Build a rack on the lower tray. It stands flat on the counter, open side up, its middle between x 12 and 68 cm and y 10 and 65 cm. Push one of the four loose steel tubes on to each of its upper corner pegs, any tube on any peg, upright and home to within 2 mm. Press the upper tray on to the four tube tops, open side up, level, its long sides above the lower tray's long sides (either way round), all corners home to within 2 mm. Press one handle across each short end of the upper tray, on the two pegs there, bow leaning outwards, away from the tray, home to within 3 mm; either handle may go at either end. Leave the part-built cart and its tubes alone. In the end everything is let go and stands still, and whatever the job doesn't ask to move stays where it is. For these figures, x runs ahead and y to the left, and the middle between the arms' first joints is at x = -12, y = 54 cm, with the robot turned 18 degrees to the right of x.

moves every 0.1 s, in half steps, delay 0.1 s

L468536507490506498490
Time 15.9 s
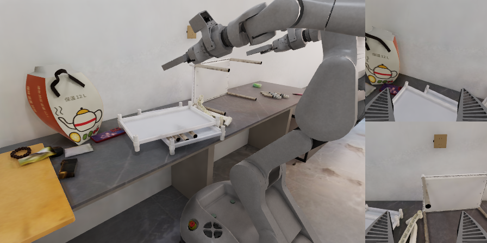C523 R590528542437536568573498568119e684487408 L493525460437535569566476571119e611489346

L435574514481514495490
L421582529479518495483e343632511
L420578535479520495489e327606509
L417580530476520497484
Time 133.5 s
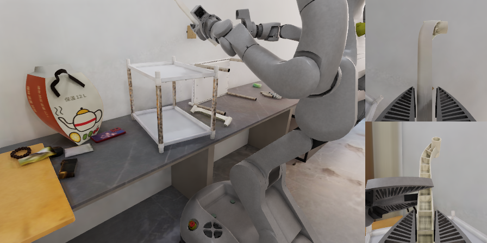C523 R522501523401501487487496599032e680517493 L515488527473485595572431510037e559522363

L500502500500500500463
L500500500500500500475
L500500500500500500475
L500500500500500500475
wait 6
R500500500500500500523
R500500500500500500523
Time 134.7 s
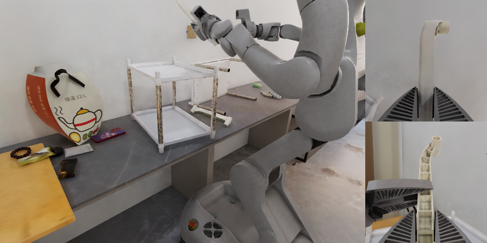C523 R522501523401501487487496599032e680517493 L514488527473485595572431510026e559522363

R500500500500500500522
hold
hold
hold
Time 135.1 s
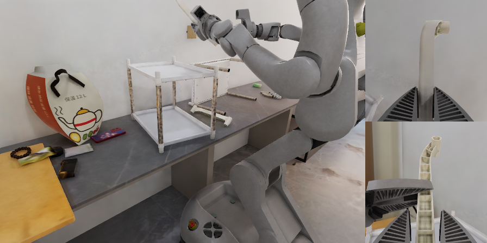C523 R522501523401501487487496599054e681517492 L514488527473485595572431510026e559522363

hold
R510500500
R520500503
R555504509
R586508512501500496500
R592536521500502484500
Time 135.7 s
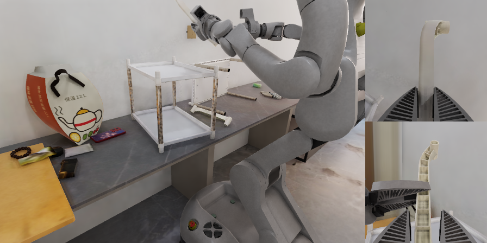C523 R529500526401501488488495599054e685514491 L514488527473485595572431510026e559522363

R587560531498504475500
R582584544496506464500
R580596552495506458500
R575600550496508456500 L495504476495494523490
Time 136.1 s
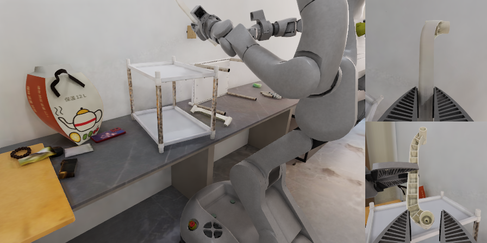C523 R546510535402518492491498600054e696506489 L514488527473485595572431510026e559522362

R571600549495512458500 L489508450487488546490
R560604541496518462500e517482496 L487510431484486558490
R552608531496524466500 L490510426486486562490
R541612520496530472500 L490512426485484564490
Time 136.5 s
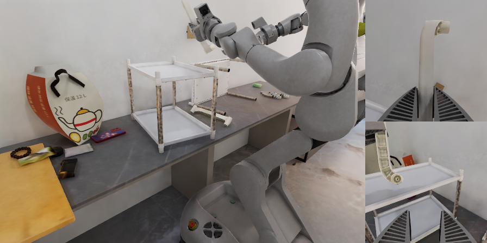C523 R559530544410544501502502600054e701500491 L512490517469484594589460522026e558516353

R530614511498534475500 L490514426483484564490
R518624492497538479500 L490518426483484564490
R511624488498542481500 L494518427483484564490
R505620489500544484500 L497522425483484564490
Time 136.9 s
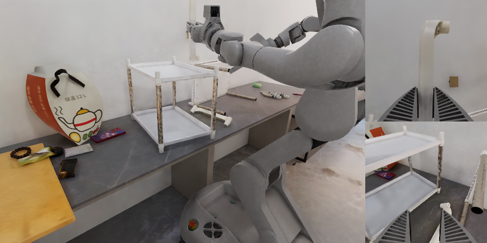C523 R564555545422559521528502596054e700505482 L510493503467479592593508536026e559507340

R500614492502544484500 L499524426483484564490
R497612493499546485500 L503530427484484562490
R499614498499546485500 L507532428486484562490
R492608506500540490496 L510538429486484562490
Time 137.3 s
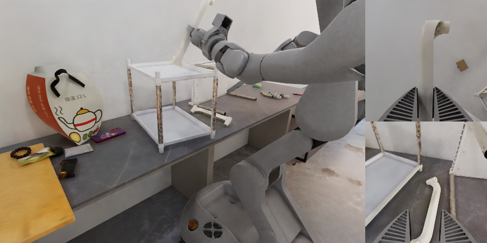C523 R565581542441568543556496583054e689517468 L510498488467475591573554542026e563498332

R485600513500532492500 L514540429486484562490
R475584529501522494500 L517542428486482562490
R466572539500514498500e425526497 L517542428486482562490
R463564553500506500500 L515542427486482560490
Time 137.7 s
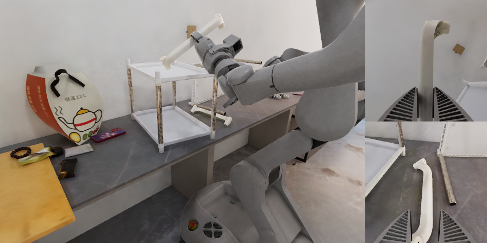C523 R562601545455571553570492571050e673524460 L513507475469470590534585540026e571494329

R457562552 L514540429486482560490
R473532539 L510540441487484555490
R488506518 L503538453489484547490
R497498503 L497534479493490531490e517516514
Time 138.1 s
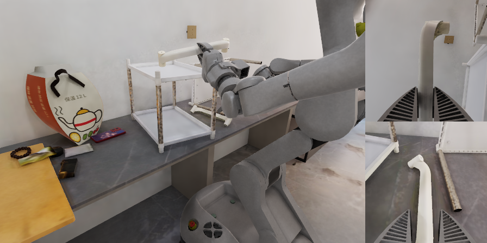C523 R556610552455572554572492569050e664527464 L516516463474467591492594532026e579492329

L493530496496492518490
L488524516500496508490
L490524526
L492510519
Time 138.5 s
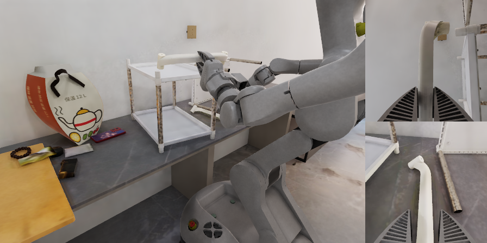C523 R556610552455571554572493569050e664527464 L516523463474467591481594529026e580496332

L494500507
L498498501
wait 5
L496502507
L492506515502500500490
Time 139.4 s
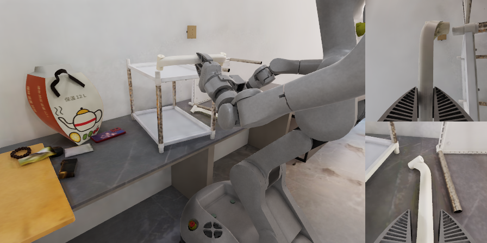C523 R556610552455571554571493570050e664527464 L515524465474466590480594529026e579499334

L492508519504500499490
L490508518
L491506514
L493506513
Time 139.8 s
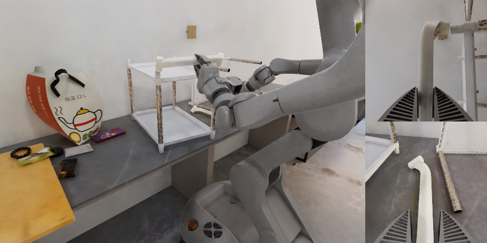C523 R556610552455571554571493570050e664527464 L513526468474464590481593531026e577502337

L495508511
L496508509
L494508509
L494506507
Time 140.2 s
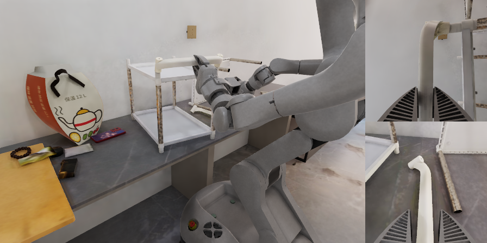C523 R556610552455571554571492570050e664527464 L512527470474464590480593531026e576504338

L496506507
L496506507
L497506505
L497506505
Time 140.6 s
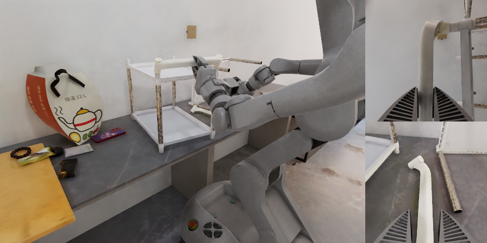C523 R556610552455571554571492570050e664527464 L512528471474464590480593532026e576505339

L497504503
L498504501
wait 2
L499500504491500496490
L497498505482500490490
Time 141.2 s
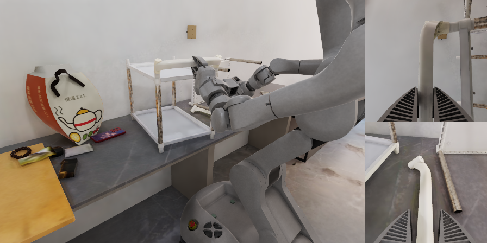C523 R556610552455571554571492570050e664527464 L511528472473465590481593531026e576505339

L499496504480502489490
L501498502480502489490
L503500503482502490490
L503500503484502490490
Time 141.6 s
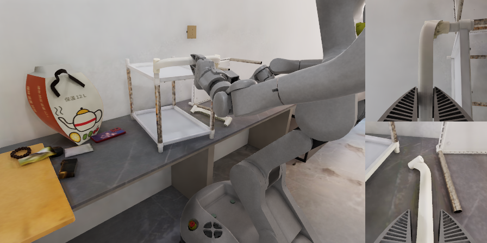C523 R556610552455571554571492570050e664527464 L510527473471478593487597519026e579499334

L503502503486502491490
L503504503485502492490
L503506503487500493490
L503506503487500493490
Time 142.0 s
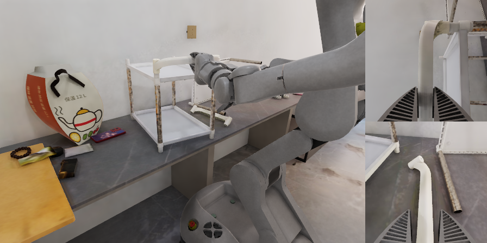C523 R556610552455571554571492570050e664527464 L510527473471489595493599509026e581495332

L502508500487500493490
L502508500489502495490
hold
hold
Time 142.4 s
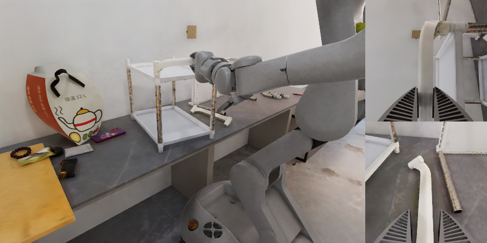C523 R556610552455571554571492570050e664527464 L510529474470497596496600502026e581493330

hold
hold
L502508499
L500518500
L498524500
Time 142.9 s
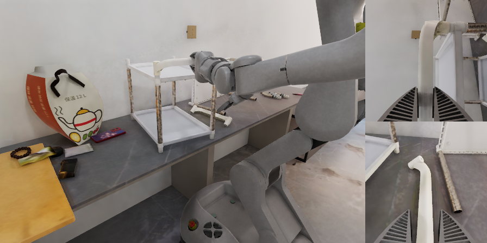C523 R556610552455571554571492570050e664527464 L510529473471497596496600502026e581492330

L498526500
L500524498
L502526499497500497490
L502528499
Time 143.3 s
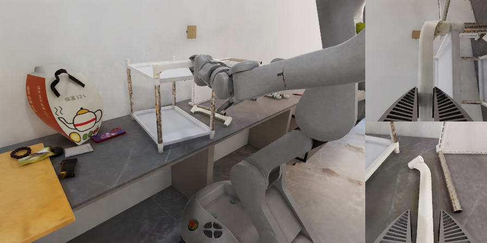C523 R556610552455571554571492570050e664527464 L509531473471496596496600503026e580494331

L503530497
L501530496494500499490
L501532496494500499490
L503530497494500499490
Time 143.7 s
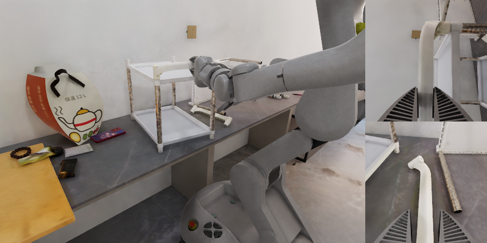C523 R556610552455571554571492570050e664527464 L509532473471496596497600504026e580494331

L502528499492500498490
L502528499492500498490
L502528499492500498490
L501526496494498499490
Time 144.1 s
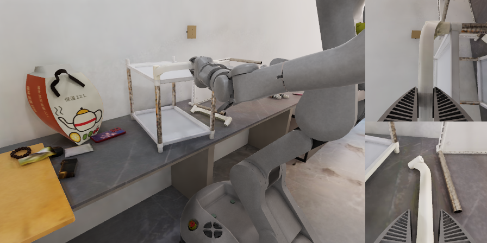C523 R556610552455571554571492570050e664527464 L510532473471496596497600503026e580494331

L501526496494498499490
L501522496
L501522496
L500522498
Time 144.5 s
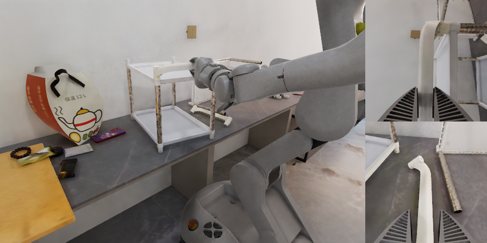C523 R556610552455571554571492570050e663527465 L510533473471496596497600503026e580494331

L500522498
L501522496
L501522496
L500522498
L500522498
L501522496
L501522496
R489520514500500500495 L499508498498500500529
R479538528500500500495 L498496500500500500529
R470540534500500500495 L502496492500500500527
R470534534 L503494486500500500506
R471528528 L514498456
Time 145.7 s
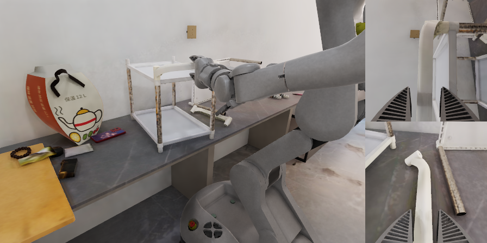C523 R553618557456572554572492569043e658528468 L510533472470497595497600502054e581493330

R474524525 L523500429
R477516517 L529500418
R482510514 L532496417
R486504507501500502494 L532488417
